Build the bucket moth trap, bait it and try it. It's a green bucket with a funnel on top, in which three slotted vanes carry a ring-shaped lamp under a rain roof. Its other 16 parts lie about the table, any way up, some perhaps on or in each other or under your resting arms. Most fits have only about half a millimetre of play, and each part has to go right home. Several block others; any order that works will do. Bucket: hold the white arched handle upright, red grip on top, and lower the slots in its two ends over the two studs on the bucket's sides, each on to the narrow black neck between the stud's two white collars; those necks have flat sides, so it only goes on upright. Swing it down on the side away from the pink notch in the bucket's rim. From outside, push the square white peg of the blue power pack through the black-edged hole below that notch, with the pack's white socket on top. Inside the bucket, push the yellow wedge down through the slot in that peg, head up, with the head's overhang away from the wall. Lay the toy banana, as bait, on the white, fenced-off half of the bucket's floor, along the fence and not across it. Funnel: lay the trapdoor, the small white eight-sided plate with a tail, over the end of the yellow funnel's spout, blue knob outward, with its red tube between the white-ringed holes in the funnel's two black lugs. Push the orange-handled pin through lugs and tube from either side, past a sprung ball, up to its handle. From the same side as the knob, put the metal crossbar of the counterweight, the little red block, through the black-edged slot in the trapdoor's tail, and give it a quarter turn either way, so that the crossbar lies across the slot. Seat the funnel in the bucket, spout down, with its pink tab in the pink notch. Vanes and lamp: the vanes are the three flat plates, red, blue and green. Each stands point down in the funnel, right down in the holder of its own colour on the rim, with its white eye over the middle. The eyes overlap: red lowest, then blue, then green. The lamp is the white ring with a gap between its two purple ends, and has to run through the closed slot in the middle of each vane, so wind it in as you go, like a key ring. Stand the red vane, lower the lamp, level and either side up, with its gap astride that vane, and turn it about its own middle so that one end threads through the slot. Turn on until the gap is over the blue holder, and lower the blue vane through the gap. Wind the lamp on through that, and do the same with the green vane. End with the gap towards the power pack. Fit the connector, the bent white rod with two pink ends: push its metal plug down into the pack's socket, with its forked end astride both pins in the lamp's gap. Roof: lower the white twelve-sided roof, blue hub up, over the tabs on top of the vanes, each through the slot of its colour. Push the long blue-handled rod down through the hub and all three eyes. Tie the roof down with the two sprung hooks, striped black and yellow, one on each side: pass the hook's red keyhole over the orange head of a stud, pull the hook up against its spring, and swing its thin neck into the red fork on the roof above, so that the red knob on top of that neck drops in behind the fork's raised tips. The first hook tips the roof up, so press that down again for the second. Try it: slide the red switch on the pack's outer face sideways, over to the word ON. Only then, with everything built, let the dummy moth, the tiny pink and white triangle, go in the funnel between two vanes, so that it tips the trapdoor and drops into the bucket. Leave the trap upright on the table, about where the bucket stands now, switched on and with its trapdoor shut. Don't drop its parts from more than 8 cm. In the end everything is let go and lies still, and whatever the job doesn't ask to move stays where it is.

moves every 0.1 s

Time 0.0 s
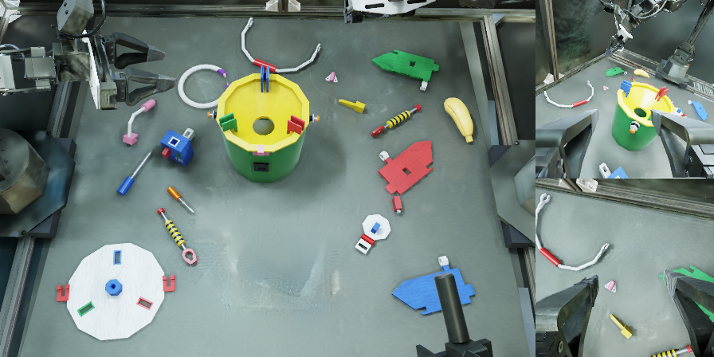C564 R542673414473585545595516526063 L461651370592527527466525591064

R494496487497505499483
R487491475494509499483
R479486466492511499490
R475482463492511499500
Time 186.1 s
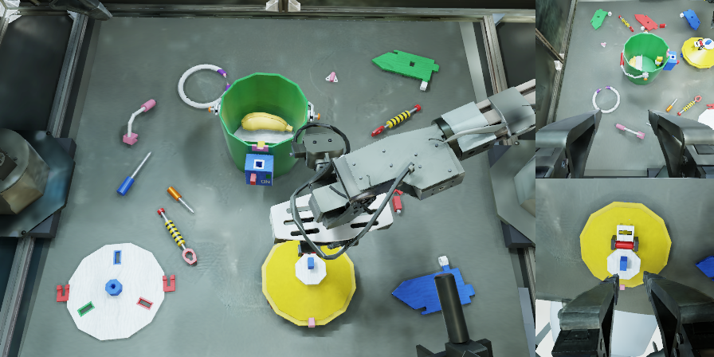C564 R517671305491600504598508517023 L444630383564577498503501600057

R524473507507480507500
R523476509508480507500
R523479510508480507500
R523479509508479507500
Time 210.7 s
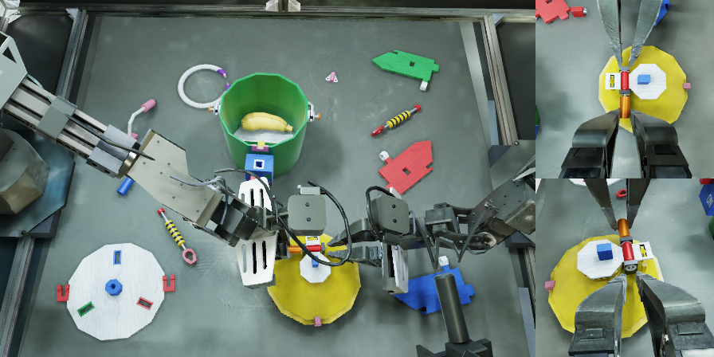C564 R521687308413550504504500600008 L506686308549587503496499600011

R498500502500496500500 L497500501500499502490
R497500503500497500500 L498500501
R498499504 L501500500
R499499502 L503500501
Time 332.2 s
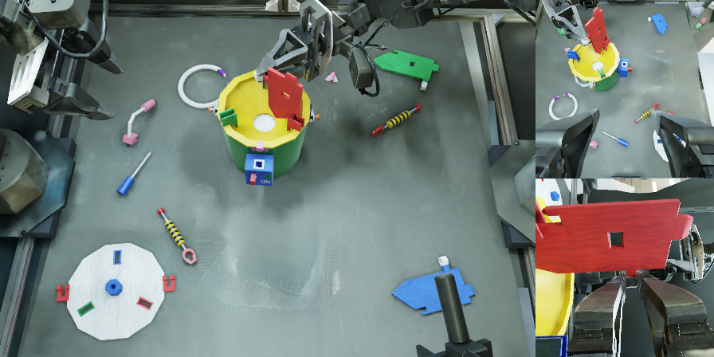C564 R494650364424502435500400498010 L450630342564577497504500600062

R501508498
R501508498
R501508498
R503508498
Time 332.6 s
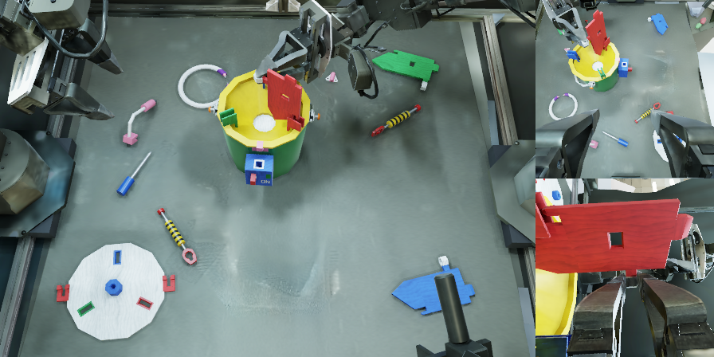C564 R494651364424501435500400498010 L450630342564577497504500600062

R504506496
R505506496
R506506495
R505505496
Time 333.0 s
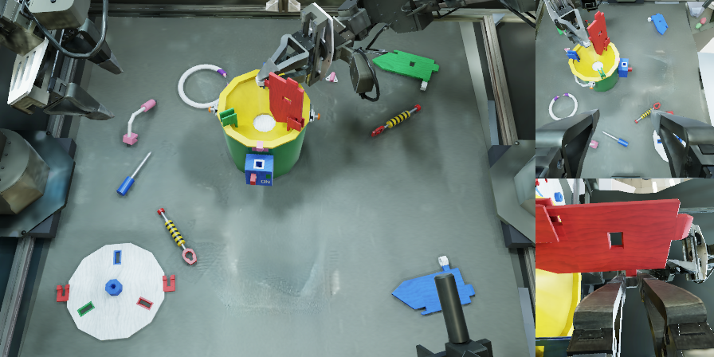C564 R495652363424502435500400498010 L450630342564577497504500600062

R504504497
R503505497
R502507498
R502507498
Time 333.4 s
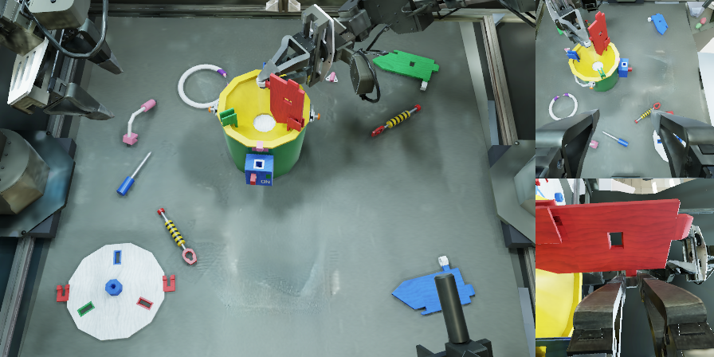C564 R495653363424501435500400498010 L450630342564577497504500600062

R502507498
R503506498
R503506498
R502505498
R502506497
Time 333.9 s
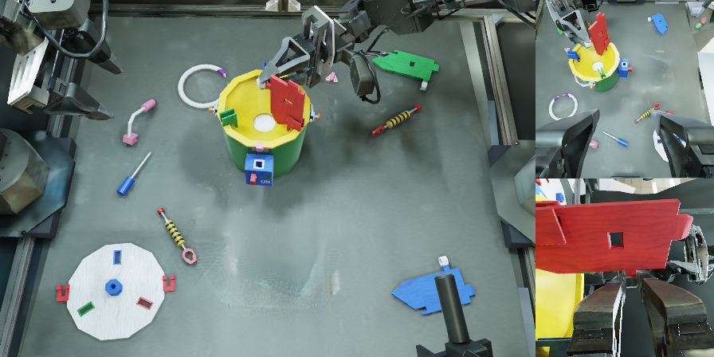C564 R495653363424501435500400498010 L450630342564577497504500600062

R502504498
R501503498
hold
hold
R500503501
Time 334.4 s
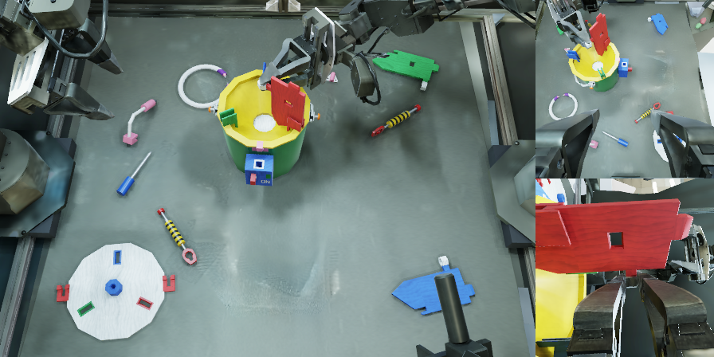C564 R496654363424501435500400498010 L450630342564577497504500600062

R499504502
R500505501
R500503500
R499504500
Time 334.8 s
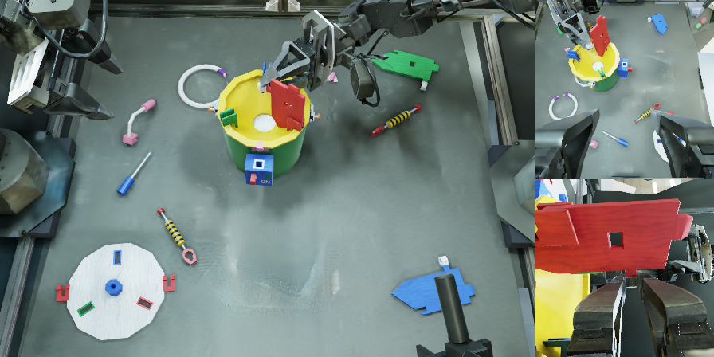C564 R496655363424501435500400498010 L450630342564577497504500600062

R500505500
R500505499
R500502500
hold
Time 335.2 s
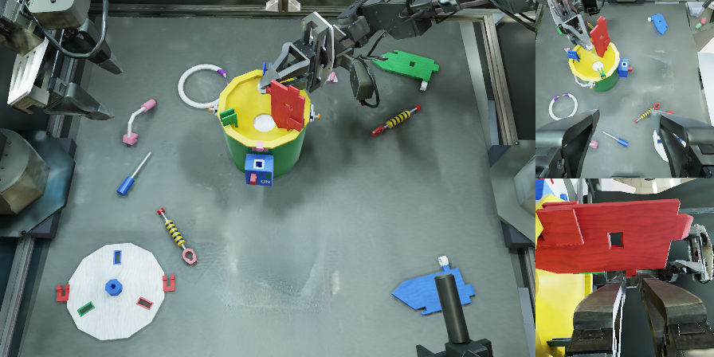C564 R496656363424501435500400498010 L450630342564577497504500600062

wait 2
R500501500501500500516
R500501500501500500516
R500500500501500500512
hold
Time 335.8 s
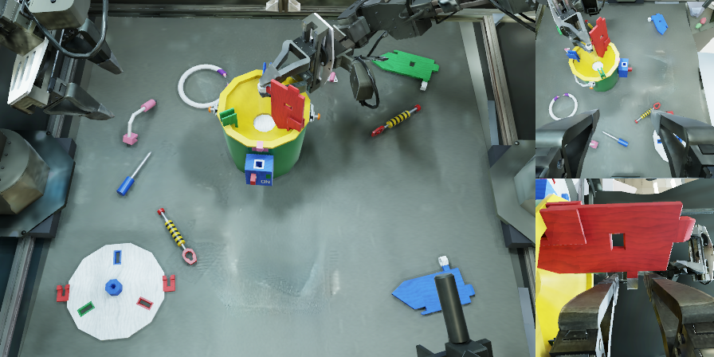C564 R496657363424502435500400498024 L450630342564577497504500600062

hold
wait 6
R510498509
R519497517499500500500
R528493520495504497500
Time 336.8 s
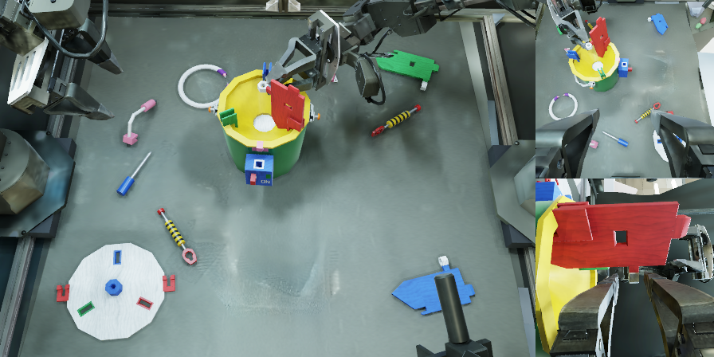C564 R499657366424502436498400499024 L450630342564577497504500600062

R532488518492508494500
R531486508490510491500
R529485504489512489500
R526486501488513488500
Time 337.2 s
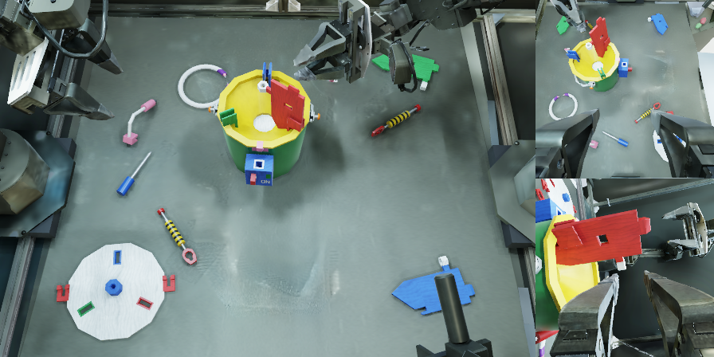C564 R509653369417503444489401510024 L450630342564577497504500600062

R525487500488513488500
R524489499487513488500 L501509511499496503469
R523489499487513488500 L503519521497493506469
R520491500489512490500 L504528532496489509482
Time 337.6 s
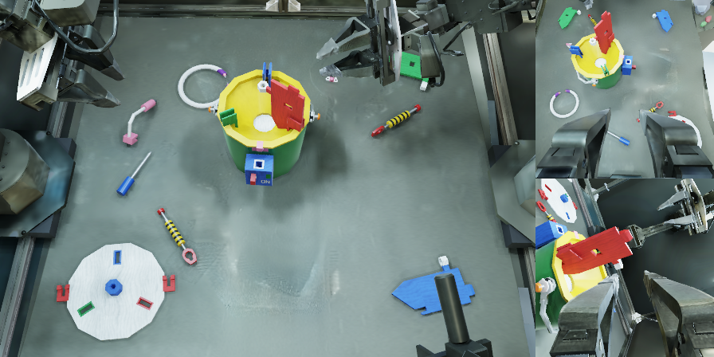C564 R519648367410509457476408530024 L451633346561579499499502600034

R518492500491511491500 L503531534496487510500
R515494500491510492500 L502529530496489509500
R515496500491509491500 L502529529496490509500
R515496501491509491500 L503529531496489509500
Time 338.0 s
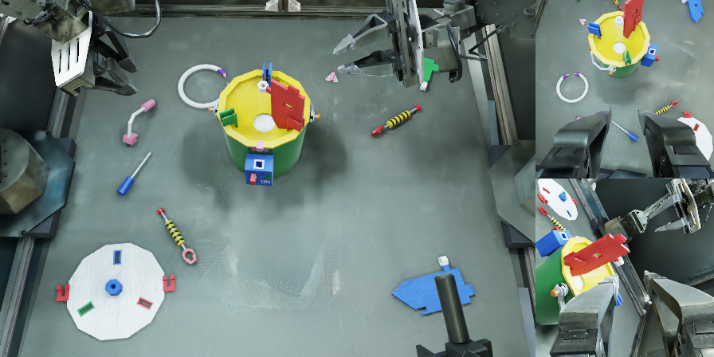C564 R524644366407514467472414543024 L452643357552585503485505599032

R515496501492509491500 L502529530496489509500
R514496501492509491500 L502528530496489508500
R515497500492509491500 L502529531496489508500
R514497501492509491500 L502527530496489508500
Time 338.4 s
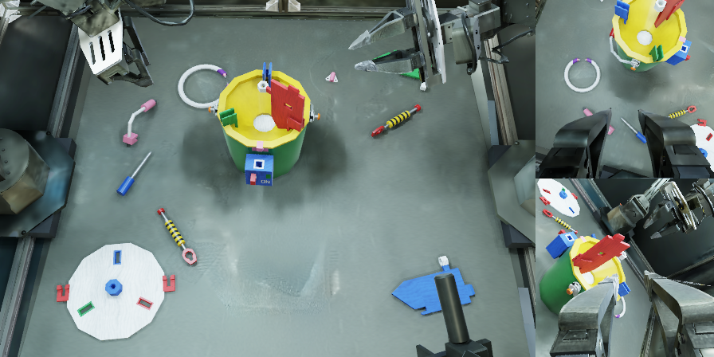C564 R530641365405521475469422555024 L454653368541591506471507595032

R514497500492508491500 L501527530496489508500
R515497501491509491500 L502526531496489508500
R514497501491509491500 L503523532497489507500
R514497502492509491500 L504521533498488507500
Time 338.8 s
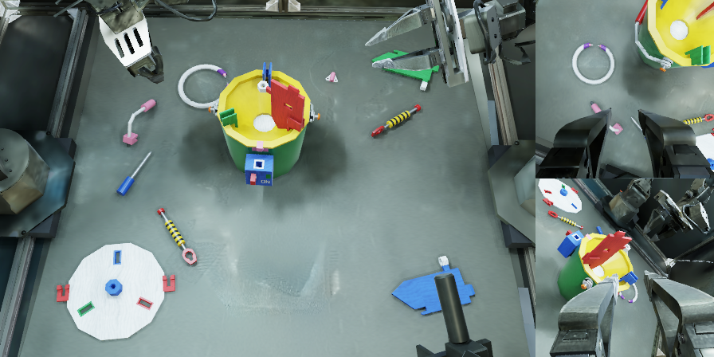C564 R535639364406528483468432566024 L454664377530595505459508591032

R514497502492509491500 L505522534498488507500
R514497503492508491500 L504520533498489507500
R514497502492508491500 L504520534498489507500
R514495503492509491500 L504521534498488507500
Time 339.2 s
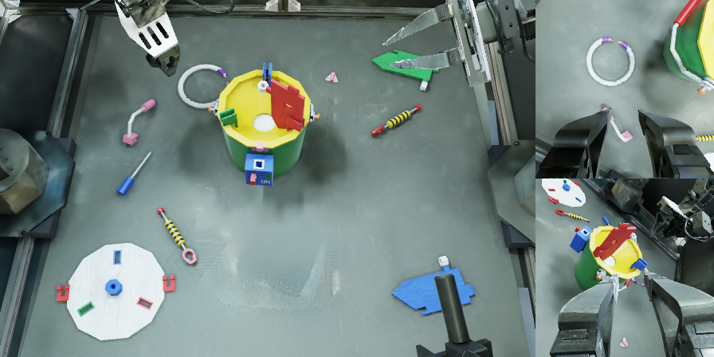C564 R541637363408537489468444576024 L456673387518598504447506584032

R512493504493508491500 L504521532497488507500
R512493505493508491500 L504520533498489506500
R512492504493508492500 L503522533498489507500
R512491504493508492500 L503522533498489507500
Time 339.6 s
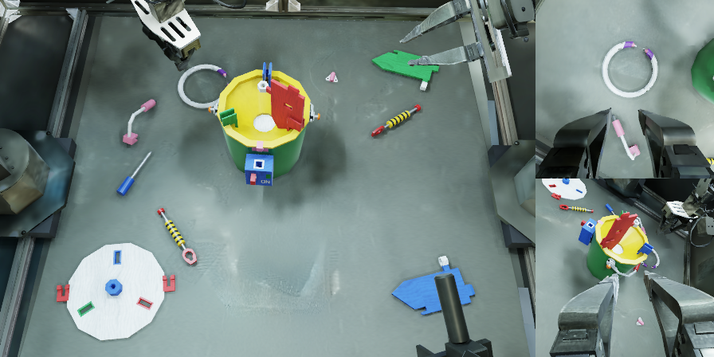C564 R546635362410544493471454584024 L457682396509600502437504577032

R512491503493508492500 L502521529498490506500
R511492503494508492500 L501517524499492504500
R509492504495507493500 L501513520500494503500
R507493504496505494500 L502509517500495502500
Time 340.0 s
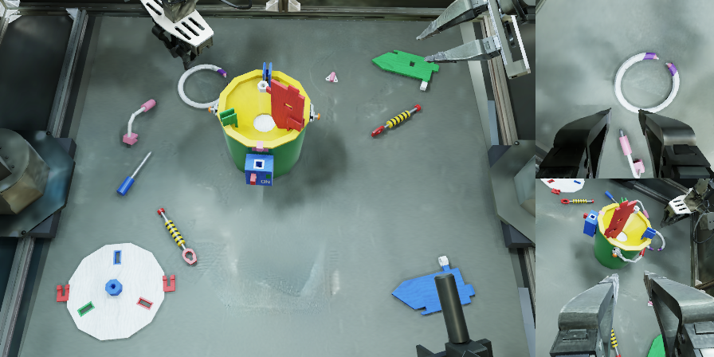C564 R551633362414552498476464590024 L458691403501600500430501571032

R504495505498503496500 L501503513501496500500
R503494504498503497500 L500501509501497499500
R503494505497504496500 L500501508
R504493505496504496500 L501503507
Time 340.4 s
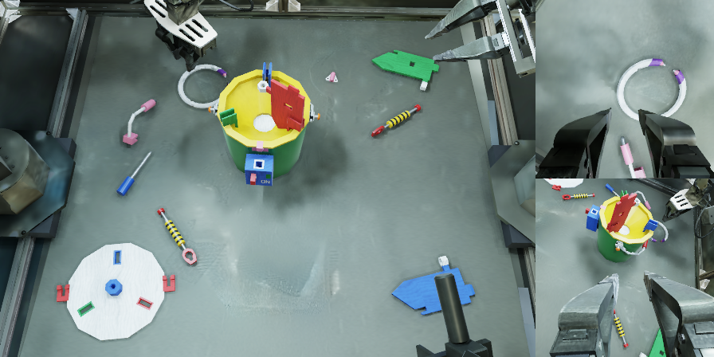C564 R554632361417556499479470593024 L458695405499600499428500570032

R503494505497504496500 L501502506
R503494505497504497500 L499502506
R503494505497504497500 L499501505
R502495505497503497500 L498502504
